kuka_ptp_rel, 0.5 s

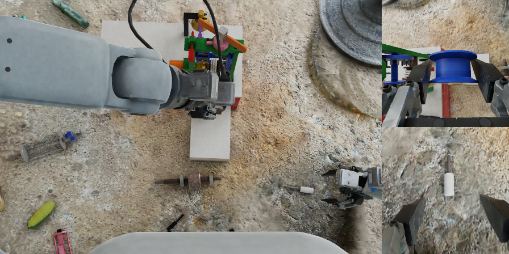R joints -82 43 25 82 -13 12 -62, 240 -339 66, 6 49 -87, 99 -13 0, 63. L joints -48 -65 106 -115 -75 20 -2, 395 -55 348, 21 -48 -85, -97 5 -26, 46. Camera 104 12 1201, 26 0 -97, -1 -100 0

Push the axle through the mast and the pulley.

R: GRIP(64.2)
L: PTP_REL {A1 -0.39, A2 0.09, A3 -0.27, A4 -0.04, A5 0.14, A6 -0.01, A7 0.01}
L: GRIP(1.5)
